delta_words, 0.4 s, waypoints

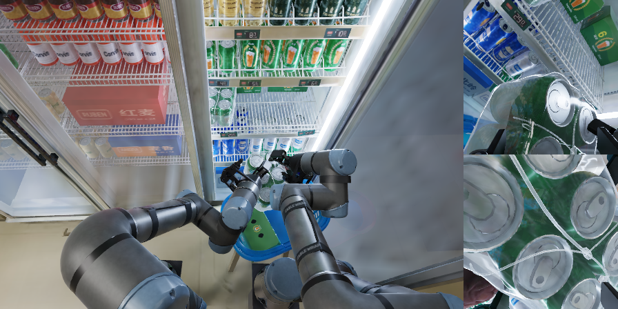R 194 892 525, -44 80 42, -75 -58 32, 88. L 114 877 493, 28 58 76, 59 -73 34, 88. Camera 984, 2 84 54, 100 -2 0

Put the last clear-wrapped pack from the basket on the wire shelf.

R left 4 up 13 away 32 tipaway 2 cw 2 tipleft 1 L right 2 up 13 away 35 tipaway 1 cw 3
